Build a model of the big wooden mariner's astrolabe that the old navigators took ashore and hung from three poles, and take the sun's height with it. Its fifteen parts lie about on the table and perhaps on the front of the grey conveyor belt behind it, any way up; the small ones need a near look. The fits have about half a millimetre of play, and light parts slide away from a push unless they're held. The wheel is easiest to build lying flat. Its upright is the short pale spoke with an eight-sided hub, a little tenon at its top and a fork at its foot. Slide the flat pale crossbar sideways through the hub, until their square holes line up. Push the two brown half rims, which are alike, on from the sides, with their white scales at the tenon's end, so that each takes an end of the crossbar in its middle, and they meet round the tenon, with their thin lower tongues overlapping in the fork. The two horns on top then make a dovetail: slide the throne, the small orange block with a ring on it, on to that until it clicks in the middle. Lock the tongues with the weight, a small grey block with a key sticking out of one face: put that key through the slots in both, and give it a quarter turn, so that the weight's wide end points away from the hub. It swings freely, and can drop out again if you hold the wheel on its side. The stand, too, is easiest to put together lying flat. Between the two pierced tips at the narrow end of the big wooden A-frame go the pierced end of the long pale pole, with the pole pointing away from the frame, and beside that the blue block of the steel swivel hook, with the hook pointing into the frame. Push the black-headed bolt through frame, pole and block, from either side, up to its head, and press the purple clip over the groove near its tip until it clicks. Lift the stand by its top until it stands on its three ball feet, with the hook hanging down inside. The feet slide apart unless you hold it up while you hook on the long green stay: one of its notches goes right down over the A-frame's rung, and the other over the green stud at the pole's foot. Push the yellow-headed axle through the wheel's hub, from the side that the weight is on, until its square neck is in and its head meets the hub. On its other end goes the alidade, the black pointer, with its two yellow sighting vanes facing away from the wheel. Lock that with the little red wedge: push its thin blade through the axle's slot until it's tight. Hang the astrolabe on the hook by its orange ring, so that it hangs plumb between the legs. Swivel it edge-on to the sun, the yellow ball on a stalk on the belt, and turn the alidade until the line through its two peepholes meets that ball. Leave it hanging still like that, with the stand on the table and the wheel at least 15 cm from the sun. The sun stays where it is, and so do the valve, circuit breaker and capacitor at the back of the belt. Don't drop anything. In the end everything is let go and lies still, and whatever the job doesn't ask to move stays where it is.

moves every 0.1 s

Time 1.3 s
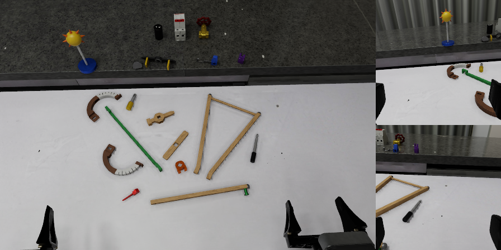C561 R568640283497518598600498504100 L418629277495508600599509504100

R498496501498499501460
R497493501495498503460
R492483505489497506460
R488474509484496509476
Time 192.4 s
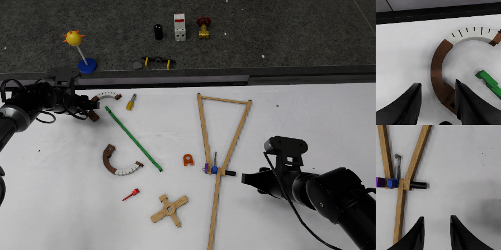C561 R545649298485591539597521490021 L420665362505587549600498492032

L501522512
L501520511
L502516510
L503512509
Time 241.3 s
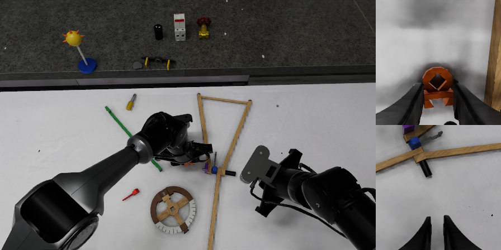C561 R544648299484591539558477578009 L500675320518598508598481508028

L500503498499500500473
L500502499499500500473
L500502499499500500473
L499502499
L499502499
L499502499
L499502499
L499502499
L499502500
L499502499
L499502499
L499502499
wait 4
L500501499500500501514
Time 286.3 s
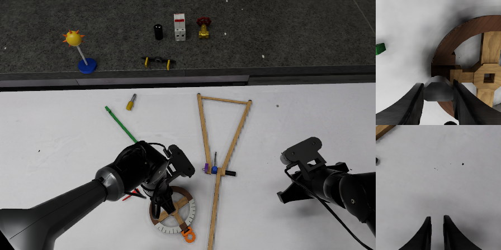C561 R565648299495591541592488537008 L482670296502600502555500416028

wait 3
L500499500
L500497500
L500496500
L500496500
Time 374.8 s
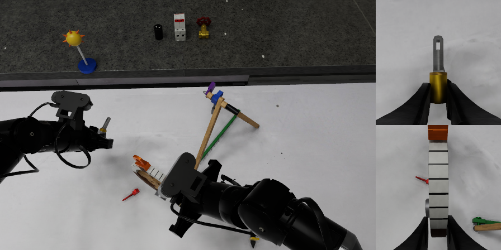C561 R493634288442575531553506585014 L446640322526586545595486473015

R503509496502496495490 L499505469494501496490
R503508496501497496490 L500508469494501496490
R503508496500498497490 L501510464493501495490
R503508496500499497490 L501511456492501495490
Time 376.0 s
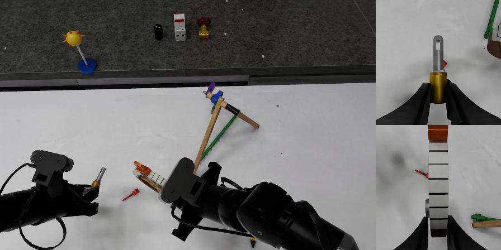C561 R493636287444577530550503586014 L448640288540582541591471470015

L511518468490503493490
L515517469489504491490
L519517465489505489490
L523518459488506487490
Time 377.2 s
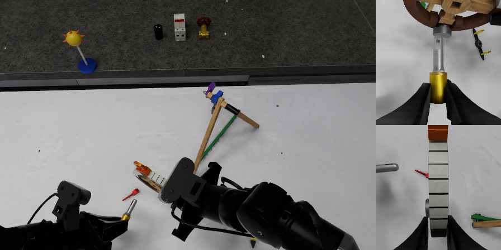C561 R494636287444577530550503586014 L467640273569567527571442461015

L522498502488506492490
L521499504488506492490
L519500503489506493490
L518500500489506493490
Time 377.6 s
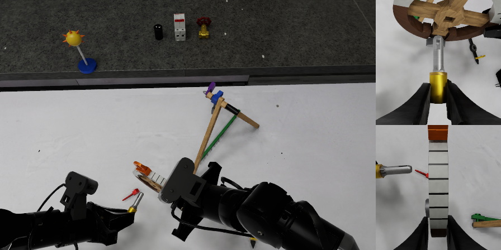C561 R494636287444577530550503586014 L470639277571566524569440461016

L516500497489505493490
L516501497490505494490
L516502498490505494490
L516503499490504495490
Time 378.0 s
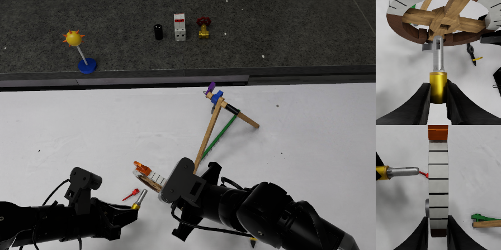C561 R494636287444577530550503586014 L471638278572565523568439460016

L514503499490504495490
L512504498490503495490
L511504496490503495490
L510504495490503495490
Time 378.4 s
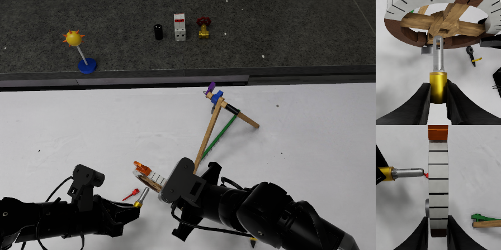C561 R494636287444577530550503586014 L472638279572565522568438460016

L510503495491503495490
L510503495491503495490
L509503494492503496490
L506501494494503497490
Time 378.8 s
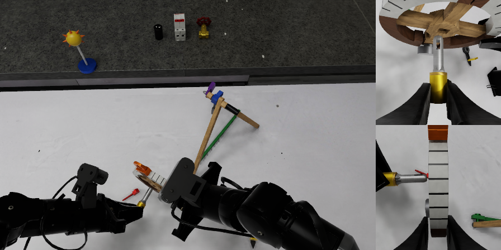C561 R494636287444577530550503586014 L474639279575564518566434463016

L504500495497502498490
L502500497
L501500498
hold
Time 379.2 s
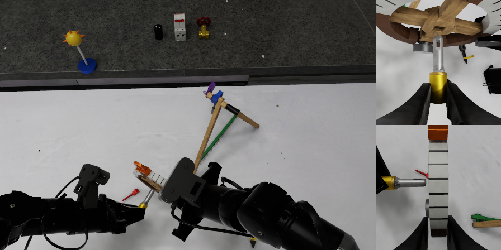C561 R494636287444577530550503586014 L475639278576563516564432463016

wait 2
L500500502
L501500504499499499490
L501500504
L500499504
L500498503
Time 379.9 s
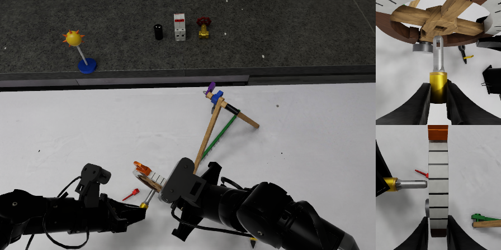C561 R494636287444577530550503586014 L475640278576563515564432465016

L500498503
L500498502
L500498502
L500498502
L500499501
hold
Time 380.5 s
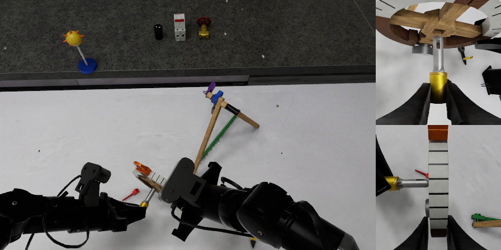C561 R494636287444577530550503586014 L475639279576563515564432464016

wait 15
L499500501
hold
L500499502
L500499503500501500490
L501499504
L502499504
L502499504
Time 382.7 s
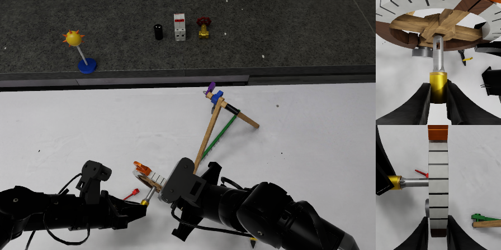C561 R494636287444577530550503586014 L476639280576563515563431464016

L502499503
L502499503
L502499503
L502499502
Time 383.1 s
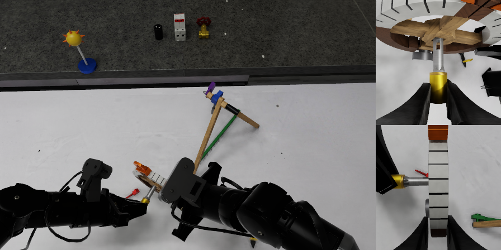C561 R494636287444577530550503586014 L476639281576563515563431464016

L502499501
L501500501
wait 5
L502500504
L504500507
L505500510
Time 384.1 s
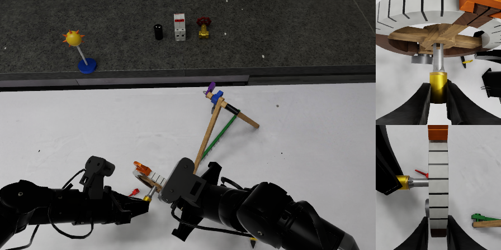C561 R494636287444577530550503586014 L477639282576563515563432464016

L506500511
L506500511
L505500510
L503499507
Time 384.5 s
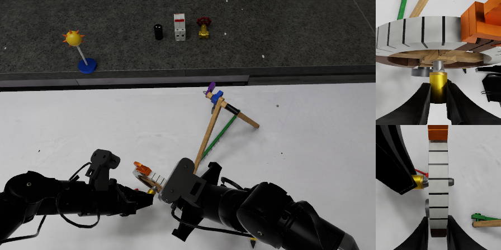C561 R494636287444577530550503586014 L479639286576563515563431464016

L502499504503499504490
L501499503505498508490
L500500503509499514490
R499498500 L499499503512499518490
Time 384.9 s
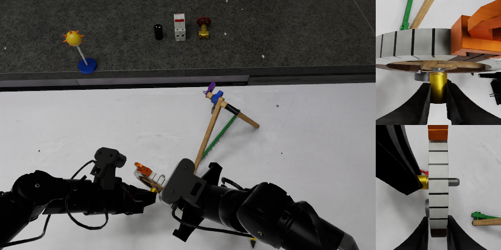C561 R494637287445578530550502586014 L480639286570569518570439462016

R498498501 L498498504513499519490
R498497501 L497497505513499519490
R498497502 L497496506511499515490
R497497502 L497496506510499512490
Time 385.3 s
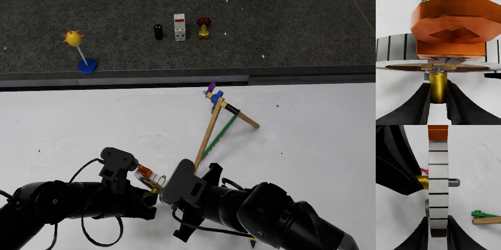C561 R494637286445578530550502587014 L480639286556580523579457457016

R497497502 L497496507509499507490
R498497502 L497496508508499504490
R498497501 L497496508507499502490
R498498501 L497495508507499501490
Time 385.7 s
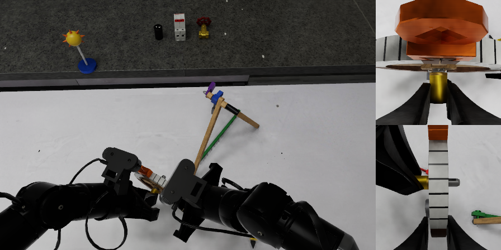C561 R494637287445578530550502587014 L480639286553581525581460457016

R498498500 L497495509507500501490
R498498500 L497495509507500500490
R498499499 L497495509507500501490
R498499499 L497496508506500500490
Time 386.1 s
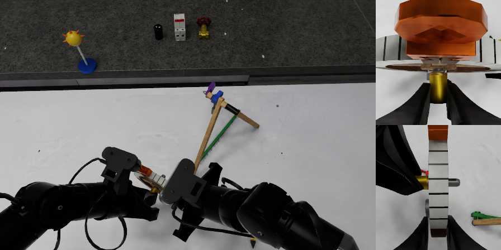C561 R494637287445578530550502586014 L480639287552581525581461456016

L498496508506499500490
L498497507505499500490
L498497506504499500490
R501501498 L499498504503499500490
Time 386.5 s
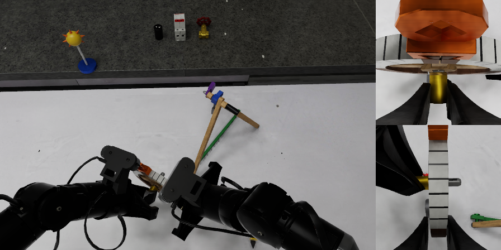C561 R494636287444577531551502586014 L480639288552581528581463456016

R501501497 L499499503
R501502497 L499499503
R501502497 L500499502
R501502497 L500499502
